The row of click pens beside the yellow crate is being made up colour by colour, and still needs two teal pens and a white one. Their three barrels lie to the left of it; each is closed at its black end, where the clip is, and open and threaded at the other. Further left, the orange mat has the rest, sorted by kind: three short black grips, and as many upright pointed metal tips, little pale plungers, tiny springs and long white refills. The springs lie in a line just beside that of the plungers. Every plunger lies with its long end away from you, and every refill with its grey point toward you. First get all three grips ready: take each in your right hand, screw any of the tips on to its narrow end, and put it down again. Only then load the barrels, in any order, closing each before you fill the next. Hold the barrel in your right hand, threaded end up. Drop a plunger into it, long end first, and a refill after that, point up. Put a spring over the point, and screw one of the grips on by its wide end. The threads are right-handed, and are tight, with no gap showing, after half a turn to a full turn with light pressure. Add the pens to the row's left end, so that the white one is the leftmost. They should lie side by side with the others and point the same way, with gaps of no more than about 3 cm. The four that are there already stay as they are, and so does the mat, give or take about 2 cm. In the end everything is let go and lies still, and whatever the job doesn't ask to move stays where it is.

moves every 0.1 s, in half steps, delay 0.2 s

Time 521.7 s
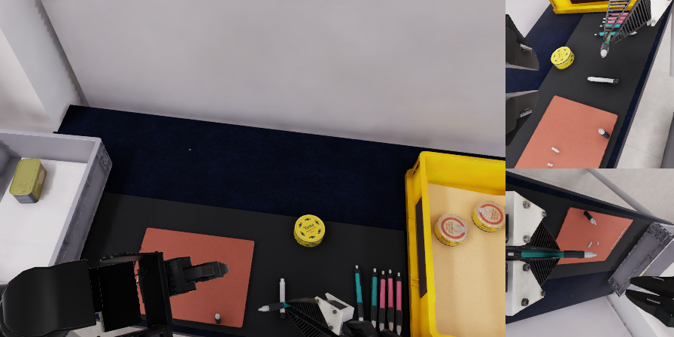C557 R523716317434553553501430571009e604627215 L483698323546577544419557483025e383615265

R591522557500440422492 L467560515484404447500
R584516571504440423492 L473558518475406446500
R570520567502436428492 L476556524471408444500
R565530561500438428492 L475550538469408444500
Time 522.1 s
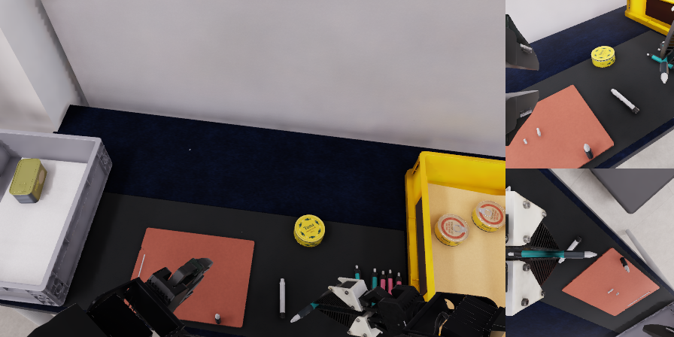C557 R538725319451583527444446563009e602621230 L478708327538570560464571440025e386629257

R559532563500438428492 L473556538465408443500
R542530553499444438492 L467554543467406440500
R532526548500452448492 L463556541469404440500
R511524533502474470492 L459560539473404442500
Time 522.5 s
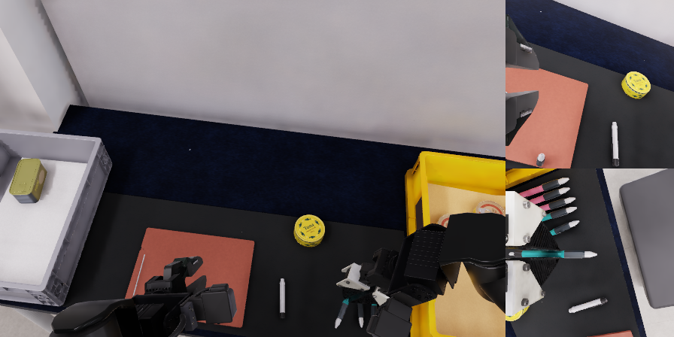C557 R553735326490599511406487531009e588617251 L475718333527571565538554425025e399646246

R493524519501490490492 L461562537475404444500e623564428
R494516504 L462568529478416452500e614544449
R502506500 L468572523482426455500
L473568514490448471500
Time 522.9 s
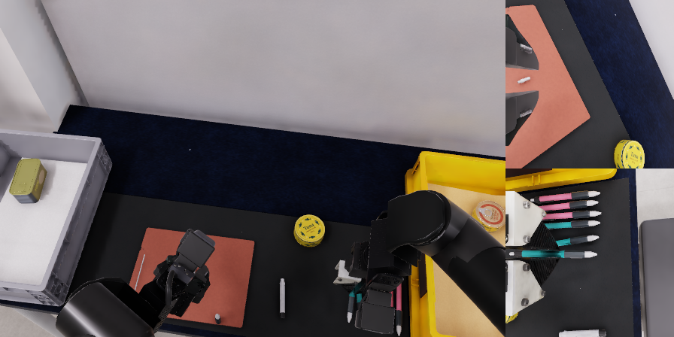C557 R555739330502599511402500519009e576616260 L470731342513575565594512467025e420659233

L482564503493468485500
L488546501496486494500e491496517
L494528500e474494522
L490510505
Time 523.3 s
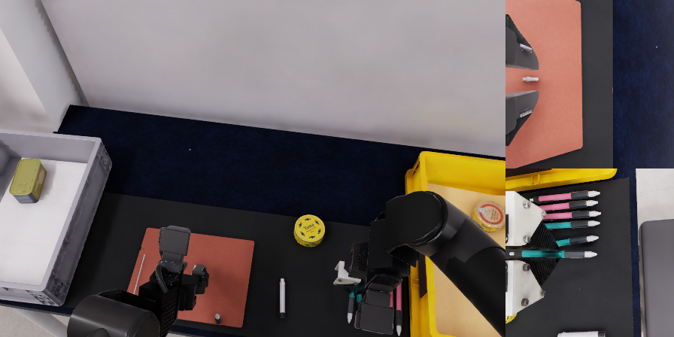C557 R555740330502599511402500519009e576616260 L467741343509576564599499487025e428661232

L502504500
hold
hold
hold
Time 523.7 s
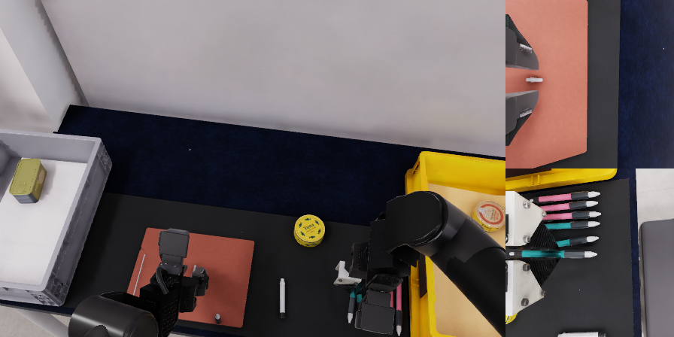C557 R555740330502599511402500519009e575617260 L467742343509576564599500486025e426660233

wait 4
R500510500
R500522500
R502528498
R500530496
R500530498
R500528498
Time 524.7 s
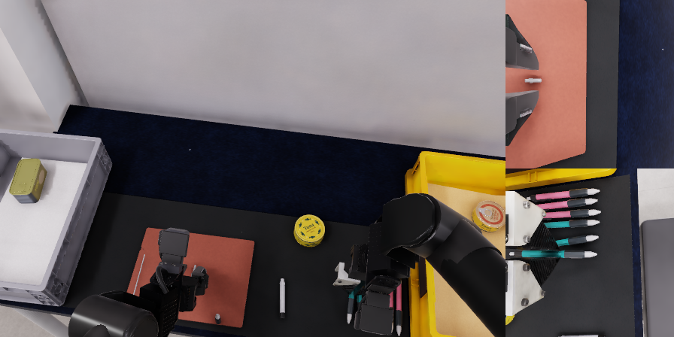C557 R555743330502599511402500519009e572617261 L467742343509576564599500486025e426660233

R500524496
R498524496
R498524494
R497522492
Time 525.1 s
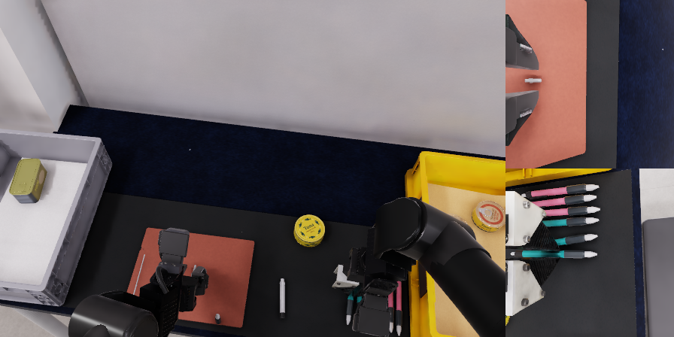C557 R555748331502599511402500519010e567619262 L467742343509576564599500486025e426660234

R497514492
R499510490
R499510490
R499508490
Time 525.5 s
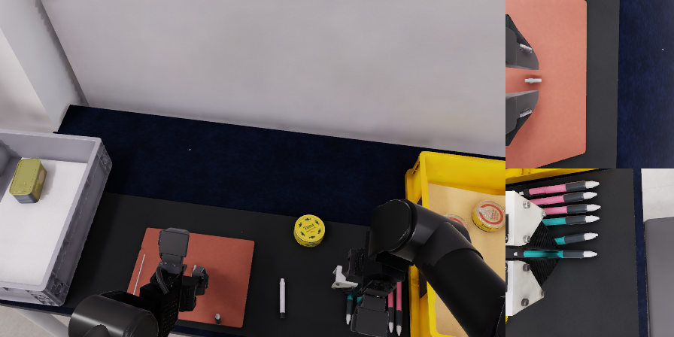C557 R555749331502599512402500519010e564619262 L467742343509576564599500486025e426660234

R499508490
R499508490
R499510490
R499508490
R499508490500500500514
R499508490500500500513
R501508490498500500512
R506500500500500498506
R500486500
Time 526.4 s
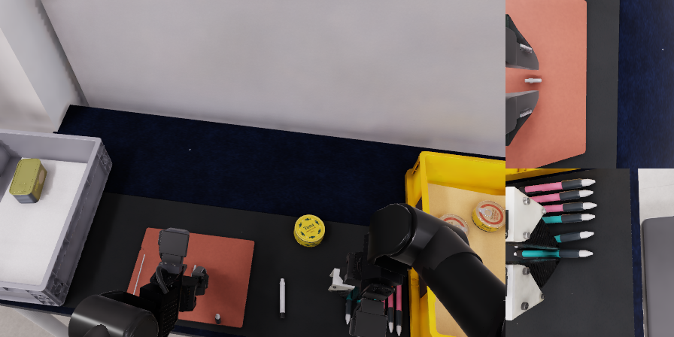C557 R555750329502599511402500519020e566619262 L467742343509576564599500486025e426660234

R496474500
R502462494500512502500
R499454492500522504500
R489458489501538508500
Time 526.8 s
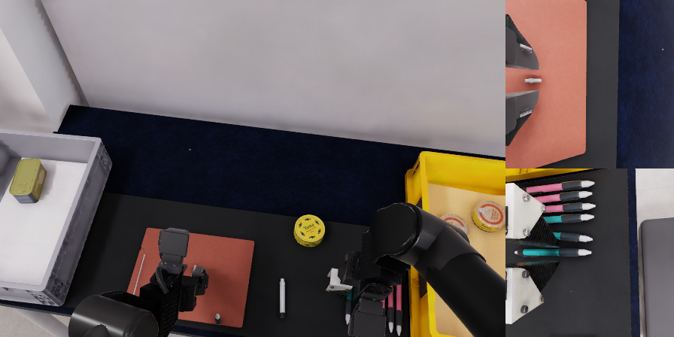C557 R554746329503599511402501521021e571620259 L467742343509576564599500486025e426660234

R487468483501552508500
R474480476501570512500
R465488471499584516500
R457496465497592518500
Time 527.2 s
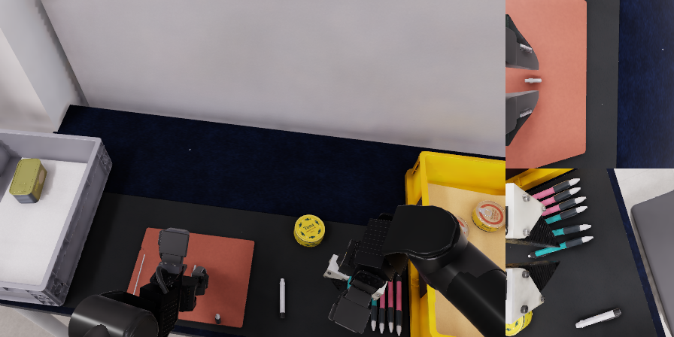C557 R549736329501599513422492562021e581624251 L467742343509576564599500486025e426660234

R451498466497594518500
R443500469499594518500
R434500473500594520500e437568463
R430506480500594520500e414564477
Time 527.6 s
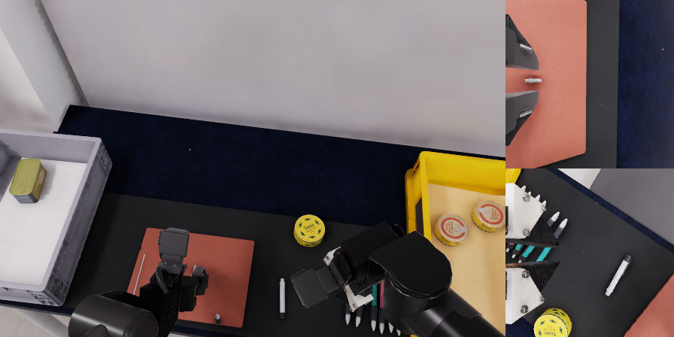C557 R544734327500599515473486595021e580633243 L467742343509576564599500486025e426660234

R424512484500594522500
R423516492500594522500
R428516504500596522500
R426518508500594522500
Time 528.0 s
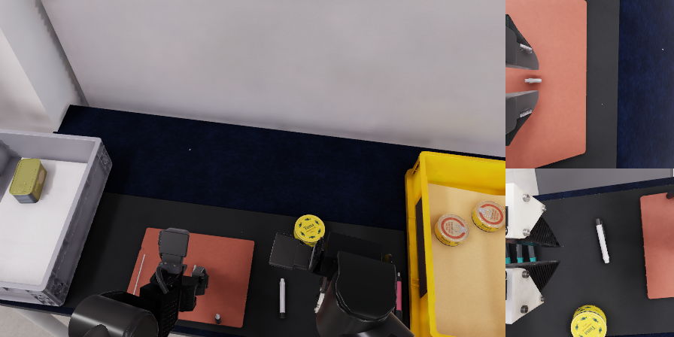C557 R535735327499598519550484585021e561641241 L467742343509576564599500486025e426660234

R420520509500594522500
R429512516500592520500
R450508526501608518500e515446563
R453508520499618518500e520454553
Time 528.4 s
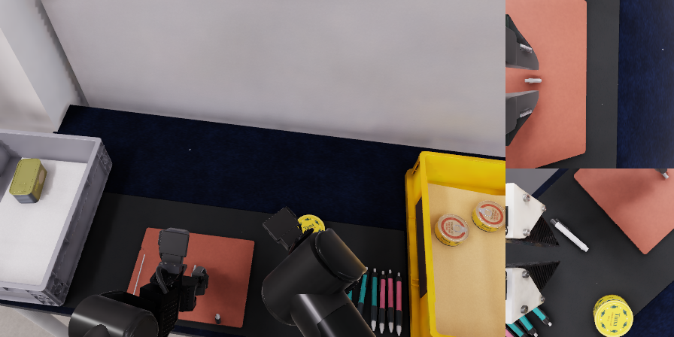C557 R525740329497598521584491553021e549640246 L467742343509576564599500486025e426660234

R447502514498628520500e515466539
R464498505493614517500e513470533
R487500491487596511500e510472529
R513500483484574505500e510478523
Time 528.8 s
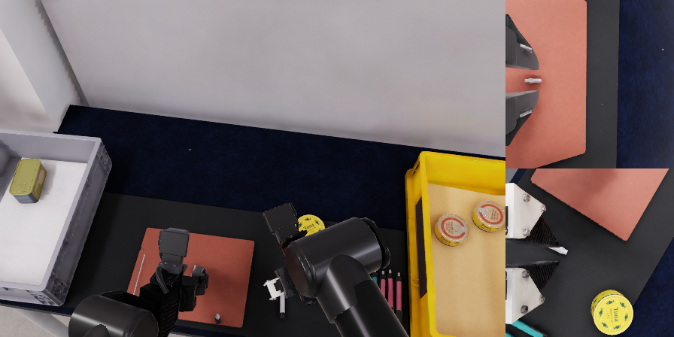C557 R516743334495596527597498524021e550637250 L467742343509576564599500486025e426660234

R527500482486550501500e507484515
R525500492492522499500
R510500501
R500498504
